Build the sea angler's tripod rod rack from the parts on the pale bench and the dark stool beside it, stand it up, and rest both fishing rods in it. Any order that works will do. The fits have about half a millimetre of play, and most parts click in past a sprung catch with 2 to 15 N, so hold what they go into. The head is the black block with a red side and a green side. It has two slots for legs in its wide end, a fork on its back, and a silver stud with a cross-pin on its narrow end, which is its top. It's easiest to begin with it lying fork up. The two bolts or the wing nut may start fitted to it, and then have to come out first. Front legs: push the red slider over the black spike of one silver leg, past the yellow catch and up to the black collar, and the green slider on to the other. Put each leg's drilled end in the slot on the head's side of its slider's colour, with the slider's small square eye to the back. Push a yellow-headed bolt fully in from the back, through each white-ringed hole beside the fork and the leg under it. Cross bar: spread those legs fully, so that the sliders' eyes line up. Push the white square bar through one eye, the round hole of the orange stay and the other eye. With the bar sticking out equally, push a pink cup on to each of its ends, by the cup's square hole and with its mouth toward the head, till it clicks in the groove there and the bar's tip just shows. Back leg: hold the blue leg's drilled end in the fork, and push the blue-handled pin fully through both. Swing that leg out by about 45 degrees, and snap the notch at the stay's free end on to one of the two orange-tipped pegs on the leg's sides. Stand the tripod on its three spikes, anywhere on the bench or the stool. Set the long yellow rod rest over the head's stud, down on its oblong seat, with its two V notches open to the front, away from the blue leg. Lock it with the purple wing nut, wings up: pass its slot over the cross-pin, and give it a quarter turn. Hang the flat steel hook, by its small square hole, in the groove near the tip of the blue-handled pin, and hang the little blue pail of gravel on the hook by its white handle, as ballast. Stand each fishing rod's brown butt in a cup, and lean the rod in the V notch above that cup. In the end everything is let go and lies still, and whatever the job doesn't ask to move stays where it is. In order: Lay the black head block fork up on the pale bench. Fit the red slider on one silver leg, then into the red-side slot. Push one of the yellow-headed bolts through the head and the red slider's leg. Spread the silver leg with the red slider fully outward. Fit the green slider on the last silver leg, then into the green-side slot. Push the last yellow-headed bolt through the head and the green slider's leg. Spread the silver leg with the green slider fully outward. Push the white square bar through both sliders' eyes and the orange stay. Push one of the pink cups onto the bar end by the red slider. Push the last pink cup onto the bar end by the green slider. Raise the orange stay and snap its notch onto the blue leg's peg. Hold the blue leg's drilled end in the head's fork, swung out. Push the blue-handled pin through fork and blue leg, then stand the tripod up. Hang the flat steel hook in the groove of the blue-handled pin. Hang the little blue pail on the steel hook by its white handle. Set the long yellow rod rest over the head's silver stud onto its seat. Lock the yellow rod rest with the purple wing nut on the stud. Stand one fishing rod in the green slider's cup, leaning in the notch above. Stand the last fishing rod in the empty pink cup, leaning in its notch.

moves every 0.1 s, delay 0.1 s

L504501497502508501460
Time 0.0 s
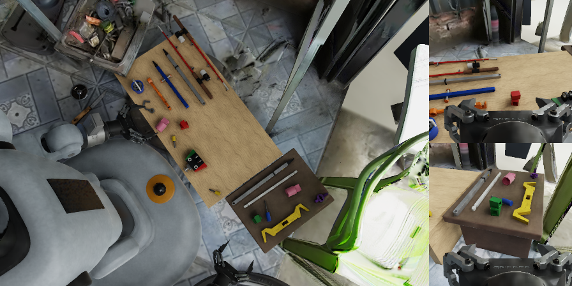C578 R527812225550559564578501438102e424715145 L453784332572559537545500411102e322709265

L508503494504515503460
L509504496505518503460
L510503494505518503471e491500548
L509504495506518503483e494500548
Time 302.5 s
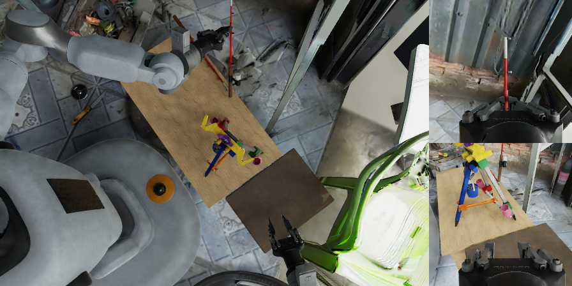C578 R549774251480562576597500525039e521657155 L519746395564538567577465446007e383704361

L517486468506509495494
L510492479504506497494
L509493478503506498494e499507495
L511487473505507496494e499509494
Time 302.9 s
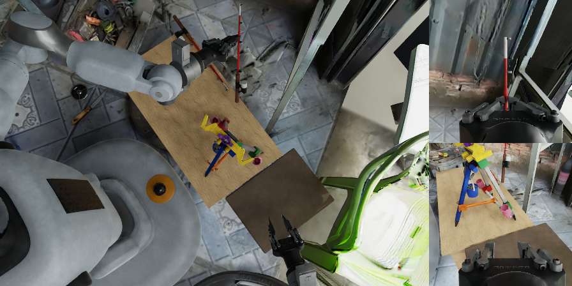C578 R549774251480562576597500525039e521657155 L524742385572530563569466437007e383705360

L514486466506508495494
L508493479503505497494
L507494478503506497494
L509488472505508496494
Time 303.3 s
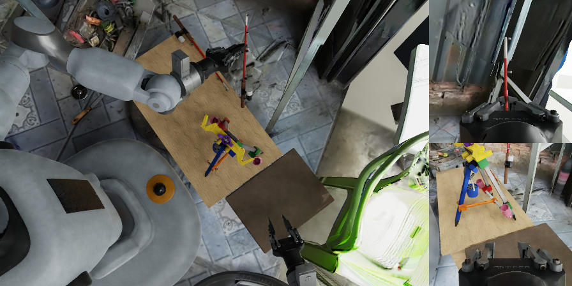C578 R549774251480562576597500525039e521657155 L528736375579521558561467428007e383708359

L511488465506509496494
L507493478503505497494
L506495477503506497494e498507495
L507492470506509496494e497508494
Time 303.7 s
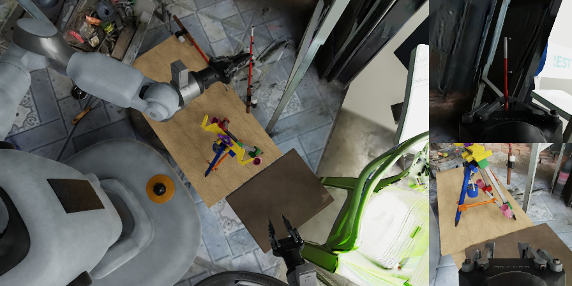C578 R549774251480562576597500525039e521657155 L531732365585513551552469420007e384709358

L508493466506509496494
L506493466507509496494
L506493464507510496494
L505496465506510497494
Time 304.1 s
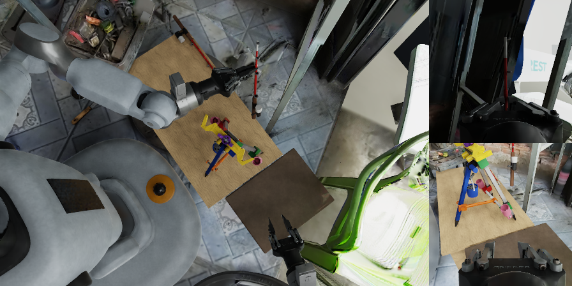C578 R549774251480562576597500525039e521657155 L534729351592502539539475411007e383711356

L504495465506510497494
L502494463506510497494
L501494464506510497494e496506495
L499495463506511496494e494506495
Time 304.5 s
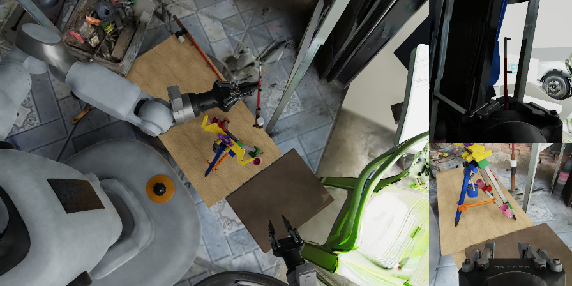C578 R549774251480562576597500525039e521657155 L536726336597494525524483404007e383711356

L496495465505510496494
L495496466505510497494
L494495465506510497494
L492495465506511497494
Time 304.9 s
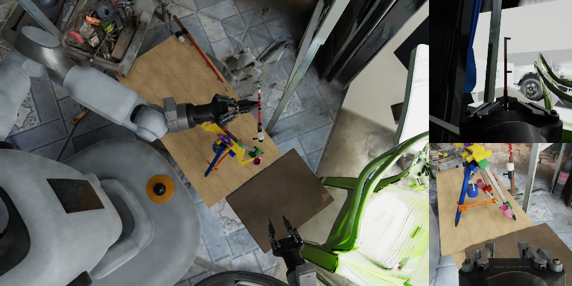C578 R549774251480562576597500525039e521657155 L534723322599487510509490401007e381712355

L492495464505511497494
L490494468505510497494
L490494471504509497494
L490495477503507498494e492501498
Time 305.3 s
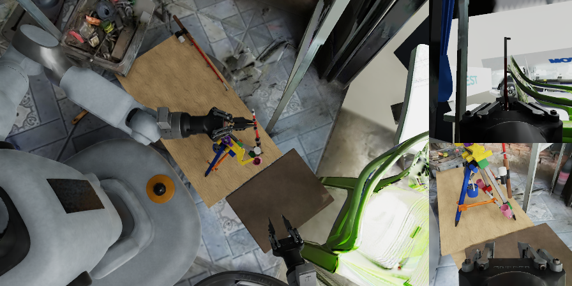C578 R549774251480562576597500525039e521657155 L530721308598483495494497400007e380711356

L492496480503506498494e493502497
L493497485502505499494
L495499489502504499494
L496501491501503499494
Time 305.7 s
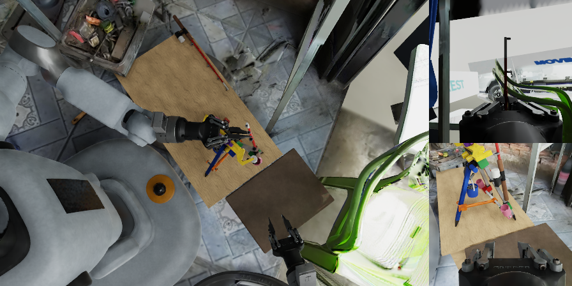C578 R549774251480562576597500525039e521657155 L528720301597481487487500401007e378711355

L497502493501503499494
L497503493
L497503493501502500494
L497503493501502500494
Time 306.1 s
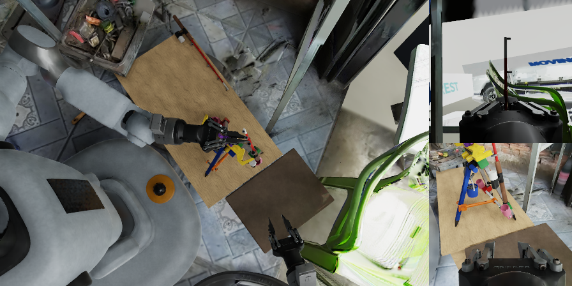C578 R549774251480562576597500525039e521657155 L527720298597480483484502401007e378712355

L497503493501502499494e496504496
L498502496e496504496
hold
hold
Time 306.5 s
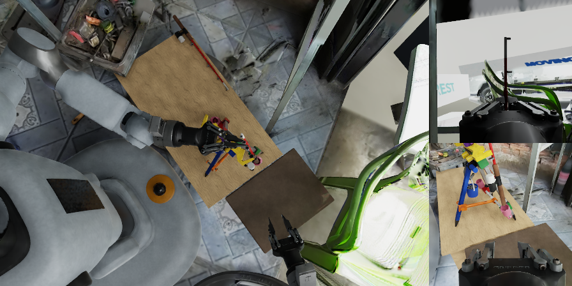C578 R549774251480562576597500525039e521657155 L526721297596480482482503402007e377712354

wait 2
L500502500501501501494
L501504500
L501505502501502500494
L501506501
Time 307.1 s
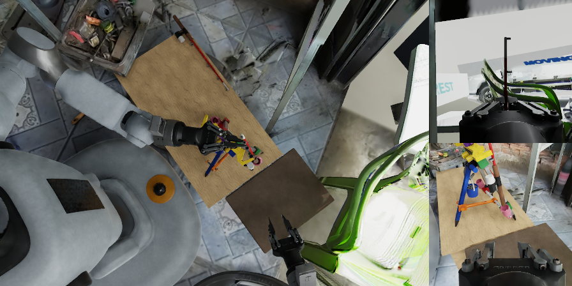C578 R549774251480562576597500525039e521657155 L526722296596480479480503402007e377712354

L501504502
hold
hold
hold
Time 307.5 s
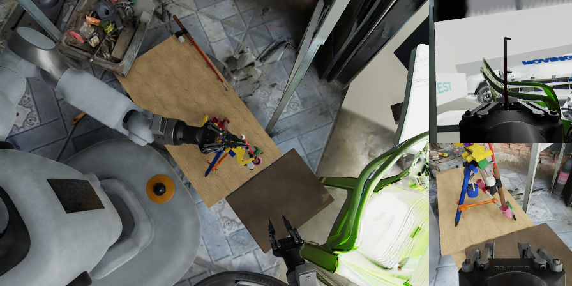C578 R549774251480562576597500525039e521657155 L526724297596480479479504402007e378712354

L500502498
L499505498501500499494
L499506498
L499508499502499500494e496507493
L499508498e495509492
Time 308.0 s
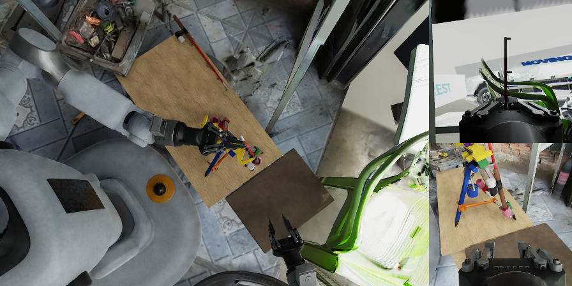C578 R549774251480562576597500525039e521657155 L526725295595479478479506402007e378713354

L499508500
L500507500501499500494
L500507498502499499494
L499506499
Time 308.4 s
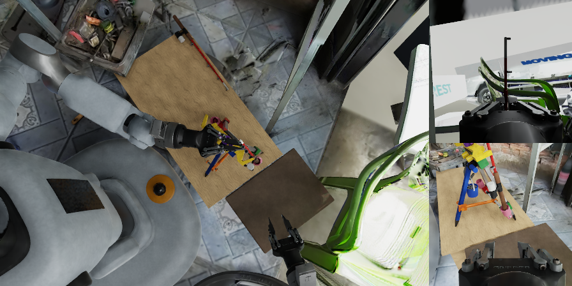C578 R549774251480562576597500525039e521657155 L526727295595479479480508402007e377716351

L498508499501499500494
L498508498502499499494
L499508498e496508492
L498507498501500499494e495508491
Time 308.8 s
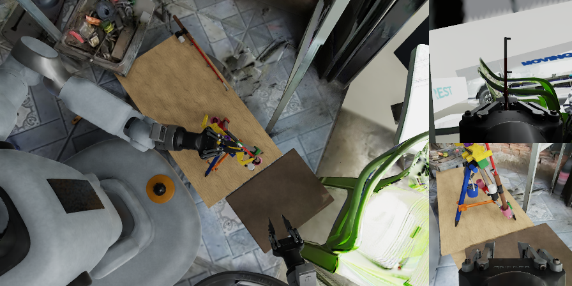C578 R549774251480562576597500525039e521657155 L525729293595478479481511402007e377717350

L496505498502499498494
L497504498
L497504498501499499494
L496504497
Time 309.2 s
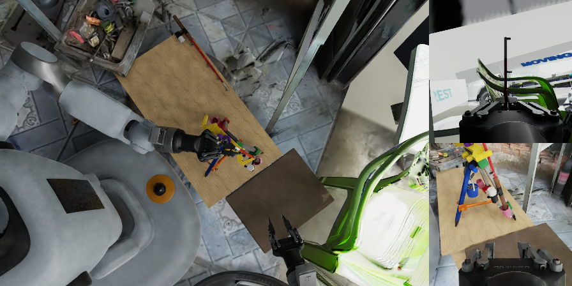C578 R549774251480562576597500525039e521657155 L524730292595476479482514403007e376719348

L496505497501500499494
L496504496502500498494
L496505497e494507491
L496505497501499499494e493507490
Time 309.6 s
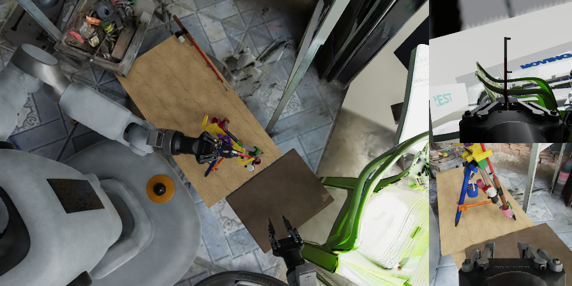C578 R549774251480562576597500525039e521657155 L522731290594474478482516403007e375721346

L496504498
L496504497502499498494
L496503497
L498504500
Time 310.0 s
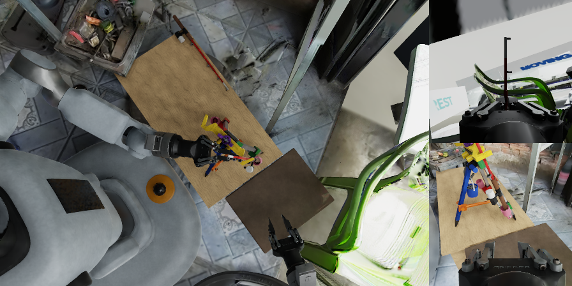C578 R549774251480562576597500525039e521657155 L521733289594472478483519403007e374722344

L499502501
hold
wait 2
L499501501500499500520
L499501500500499500520
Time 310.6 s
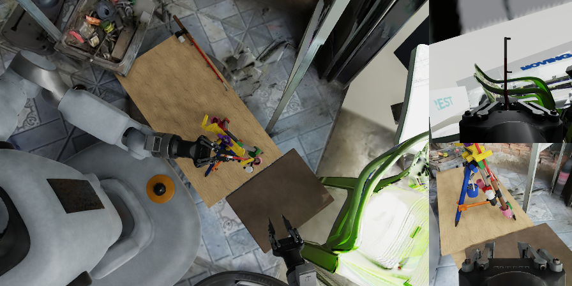C578 R549774251480562576597500525039e521657155 L521733289594472479484519403009e374723343

L500501500500500500516
L501500500500500500505
L487504504
L474507507
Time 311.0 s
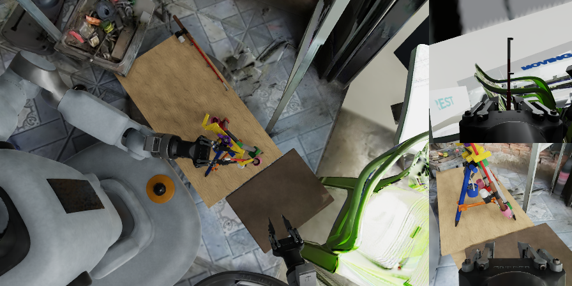C578 R549774251480562576597500525039e521657155 L519733289594472479484519403025e371721345

L475510519503501506514
L482506527505502510514e472471519
L489498525505501507510e478476514
L491497526505501507500
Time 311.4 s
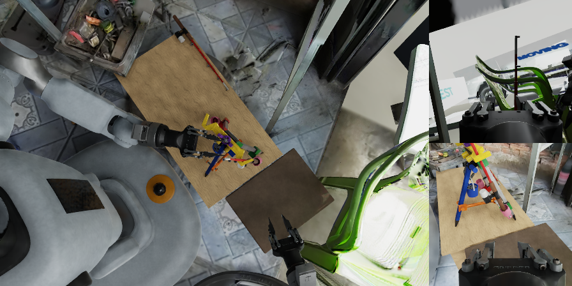C578 R549774251480562576597500525039e521657155 L511736299596483477481523405038e362712350

L491501529506503511500
L493498534507502510500
L493497532507502509500e485470513
L492501532507502510500
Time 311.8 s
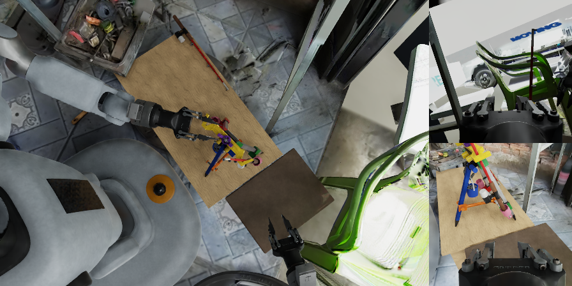C578 R549774251480562576597500525039e521657155 L507739310596500472473527407039e356699357

L493500534506501509500
L493501532506502509500
L493503534507502510500
L493504536508502510500
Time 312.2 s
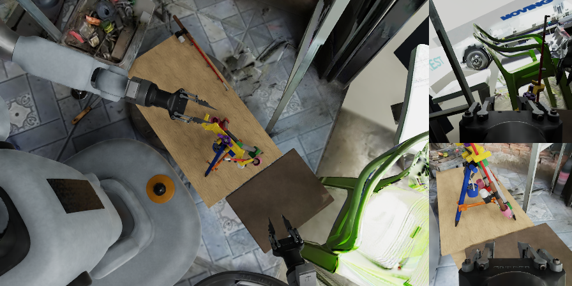C578 R549774251480562576597500525039e521657155 L503741324594517470466530411039e352689360

L493507534507502510500
L494511535507501509500
L494513536507501509500
L496508524504501506500
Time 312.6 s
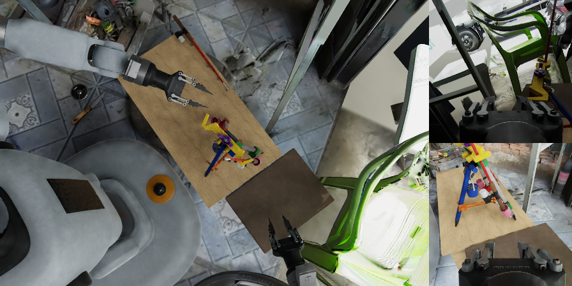C578 R549774251480562576597500525039e521657155 L500746337589534470459533415039e350682362

L497508524504500505500
L494514527505501508500
L493516535507501509500
L497508525505501505500
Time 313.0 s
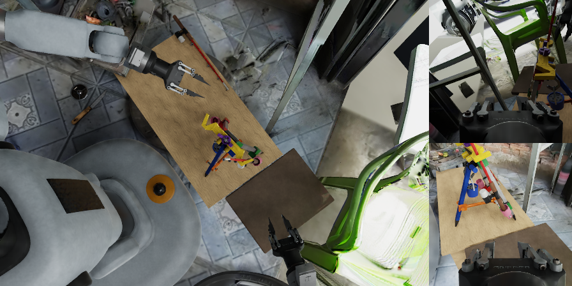C578 R549774251480562576597500525039e521657155 L497752347585545471454534418039e351680363

L496509524504501505500
L494515528505501508500
L494517535507501509500e505506500
L498508523504501505500e503506500
